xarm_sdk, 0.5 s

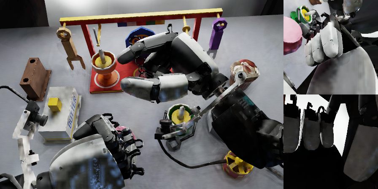R 414 58 203, -12 80 59, -99 -15 0, 33, tips 43 103 69, 46 44 74, 27 74 5, 40 74 -9, 51 73 -27. L 353 97 94, 40 -29 -87, 1 -95 32, 40, tips 35 -106 71, 35 -39 73, 12 -75 5, 24 -76 -10, 38 -78 -26. Camera 168 25 491, 56 3 -82, -2 -100 -5
right.set_servo_cartesian([414.2, 57.9, 202.6, -0.1, 53.8, 98.6])
right.set_gripper_position(296)
right.move_thumb(43.3, 103.2, 68.7)
right.move_index(45.7, 44.1, 74.2)
right.move_middle(26.9, 74.4, 4.6)
right.move_ring(40.2, 74.3, -9.0)
right.move_little(51.3, 72.9, -27.1)
left.set_servo_cartesian([352.6, 96.7, 93.9, 160.0, -22.1, 8.5])
left.set_gripper_position(359)
left.move_thumb(34.5, -105.5, 70.6)
left.move_index(35.0, -39.2, 72.6)
left.move_middle(12.3, -74.6, 4.9)
left.move_ring(24.2, -76.5, -9.7)
left.move_little(38.0, -77.5, -25.9)

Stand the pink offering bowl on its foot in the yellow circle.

right.set_servo_cartesian([398.4, -15.8, 216.8, 42.8, 33.0, 102.6])
right.set_gripper_position(283)
right.move_thumb(43.3, 102.9, 68.6)
right.move_index(45.7, 44.6, 74.1)
left.set_servo_cartesian([402.9, 60.6, 169.5, 132.6, 6.3, 30.3])
left.set_gripper_position(147)
left.move_thumb(34.5, -105.6, 70.7)
left.move_index(35.0, -39.2, 72.7)
